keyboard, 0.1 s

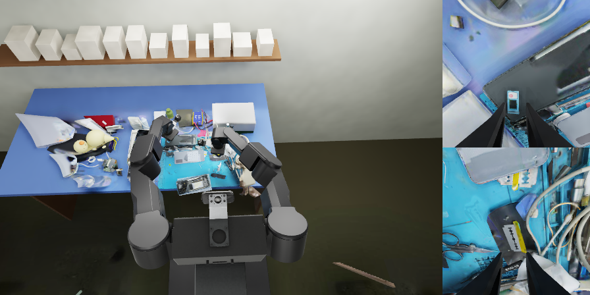R 2 1248 721, 4 100 0, 15 -1 99, 26. L -268 1245 813, -1 99 13, 83 8 -54, 24. Camera 1287, 1 85 52, 100 -1 0

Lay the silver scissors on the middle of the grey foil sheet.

R> a2 r6 s6 e10 z6 L> a1 r6 s2 x1
